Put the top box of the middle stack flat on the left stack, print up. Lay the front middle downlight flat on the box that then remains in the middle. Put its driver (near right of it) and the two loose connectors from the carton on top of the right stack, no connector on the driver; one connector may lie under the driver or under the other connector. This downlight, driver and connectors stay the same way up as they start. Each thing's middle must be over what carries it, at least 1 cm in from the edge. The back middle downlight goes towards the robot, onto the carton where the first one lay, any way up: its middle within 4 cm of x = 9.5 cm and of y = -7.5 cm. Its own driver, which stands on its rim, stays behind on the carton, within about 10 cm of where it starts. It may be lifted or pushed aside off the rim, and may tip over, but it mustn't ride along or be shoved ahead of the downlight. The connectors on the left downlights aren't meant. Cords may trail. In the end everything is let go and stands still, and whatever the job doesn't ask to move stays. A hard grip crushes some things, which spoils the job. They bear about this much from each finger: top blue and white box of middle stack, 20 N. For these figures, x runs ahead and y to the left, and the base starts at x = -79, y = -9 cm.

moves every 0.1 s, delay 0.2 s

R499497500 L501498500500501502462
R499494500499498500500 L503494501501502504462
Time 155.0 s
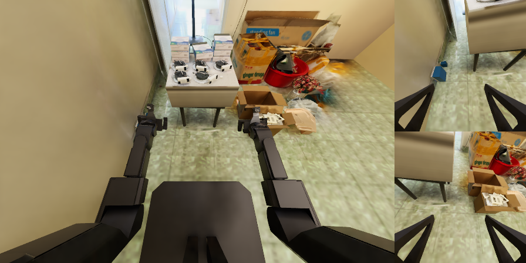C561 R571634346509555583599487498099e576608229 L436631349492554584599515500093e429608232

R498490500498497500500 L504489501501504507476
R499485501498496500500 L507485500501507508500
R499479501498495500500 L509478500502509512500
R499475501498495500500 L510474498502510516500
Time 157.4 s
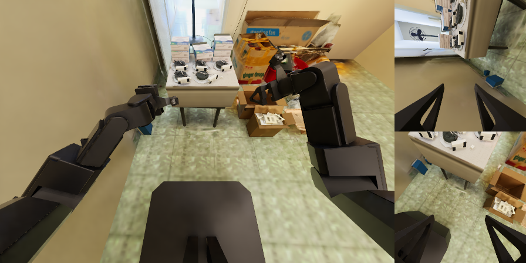C561 R563582341473582551588500547099e609582257 L454583344500542591505591458060e395584255

R499492501e515482506 L503493499501502503500
R505493501502499496500 L503495500
R501495501 L502498499
R499496500 L502498499
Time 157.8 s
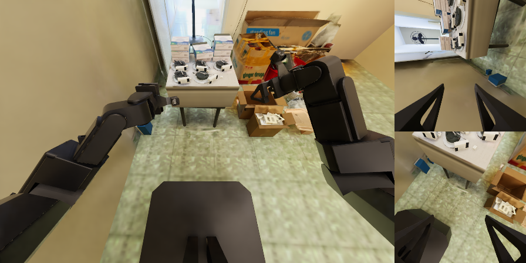C561 R562581341472582549588501548099e612579258 L454581344500541591501591459060e394583256

R499497501 L502498499
R499497501 L502498499
R499497501 L502499499
R500497501
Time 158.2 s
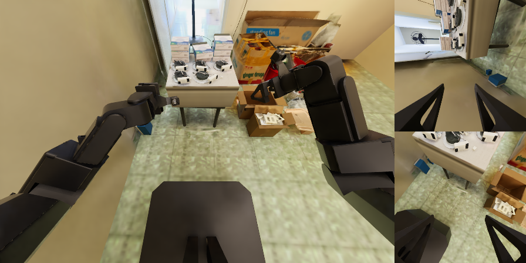C561 R562580341472582549587501549099e612579258 L454581344501541591501591459060e394583256

hold
hold
B505500500
B510499500
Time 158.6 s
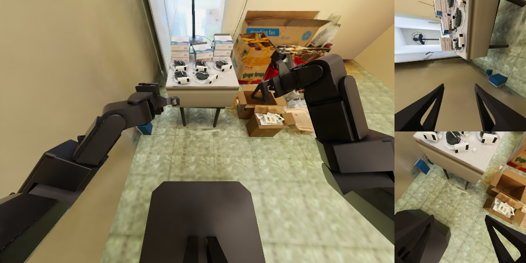C561 R562580341472582550587501549099e612578259 L455581344501541591501591459060e394582257

B515499500
B519499500
B521498500
B521498500
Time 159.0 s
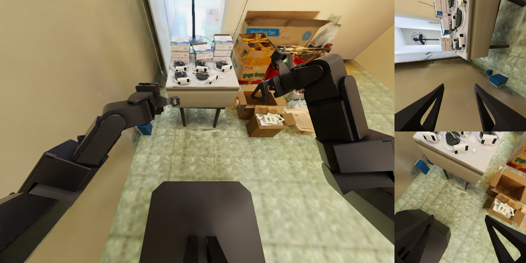C561 R562580343472582550587501549099e612578260 L455581345501541591501591459060e394582258

B521498500
B521497500
B521497500
B520497500
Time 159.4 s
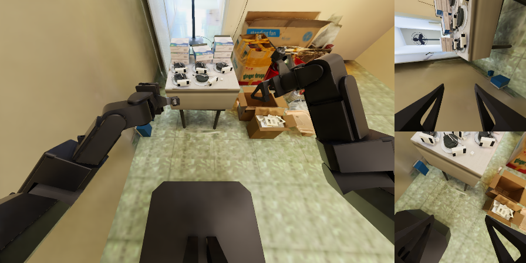C560 R566577344471582550587500549099e617576261 L459578346501541591501591459060e398580258

B520498500
B520498500
B520498500
B521498500
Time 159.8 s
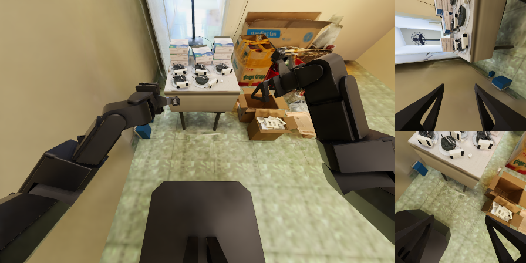C559 R563577342472582550587500549099e614575259 L456578344501541591501591459060e395579257

B521498500
B521497500
B521497500
B521497500
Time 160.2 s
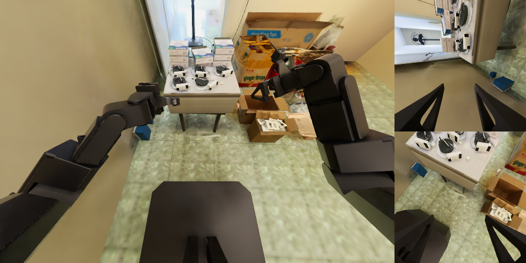C559 R568574344472582550587500549099e619573261 L461576346501541591501591459060e400577259

B521498500
B521498500
B521498500
B520498500
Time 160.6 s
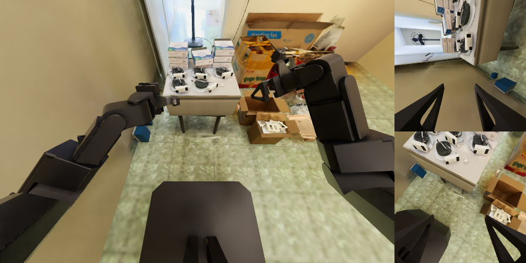C559 R566577342472582550587500549099e616576259 L458579344501541591501591459060e398580257

B520497500
B520497500
B520497500
B521498500
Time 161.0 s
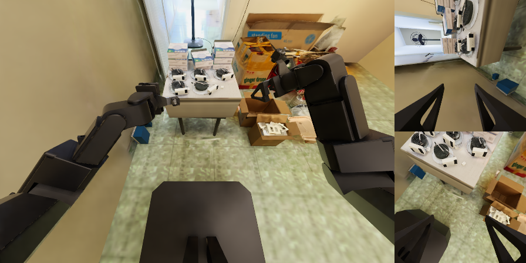C559 R568579341472582550587500549099e618577258 L461580344501541591500591459060e399581257

B521498500
B521498500
B521498500
B521498500
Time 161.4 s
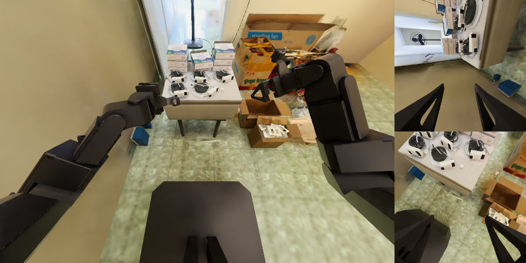C559 R567574346472582550587500549099e618572263 L460575348501541591501591459060e399576261

B521498500
B521497500
B521497500
B520497500
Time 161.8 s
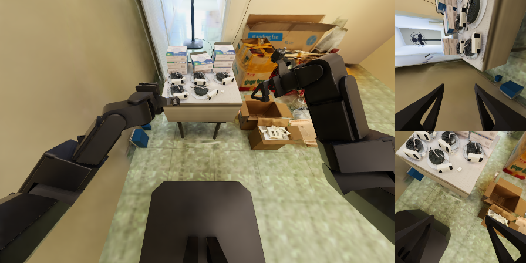C559 R568579344471582550587500549099e619577261 L461580346500541591501591459060e401581259

B520498500
B520498500
B520498500
B521498500
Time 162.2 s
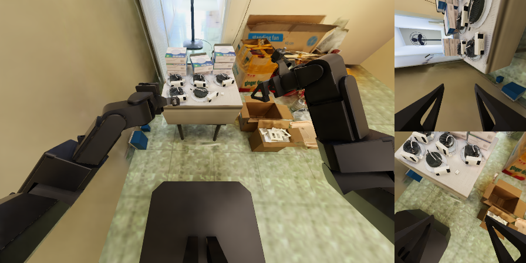C560 R566579343472582550587500549099e617578260 L459581345501541591501591459060e398582258

B521497500
B521497500
B521497500
B521498500
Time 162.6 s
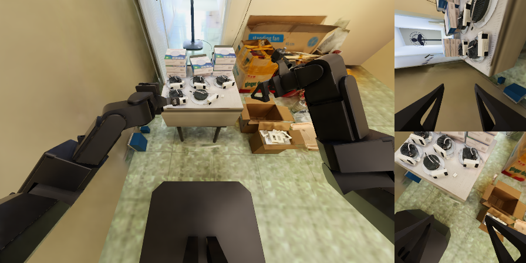C560 R565579343471582550587500549099e616577260 L458580344500541591501591459060e398581257

B521498500
B520498500
B520498500
B520498500
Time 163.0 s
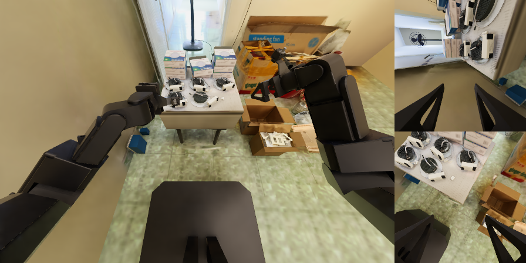C559 R569573341473582550588500547099e618572257 L462574345503541591500591459060e400576259

B520498500
B521497500
B521497500
B521497500
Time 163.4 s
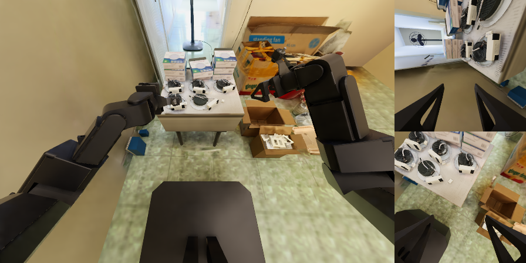C560 R566578345471582550587500550099e617576262 L459579346500541591501591459060e399580258

B521498500
B521498500
B521498500
B521498500
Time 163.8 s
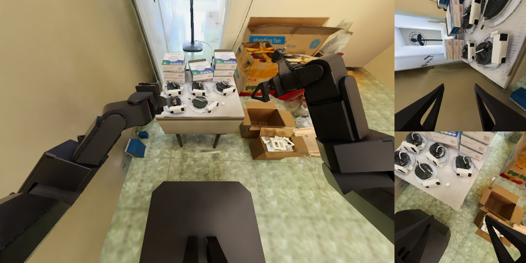C559 R567577346471582550587500550099e618576264 L460579348500541591501591459060e400580260

B521497500
B520497500
B520497500
B520498500
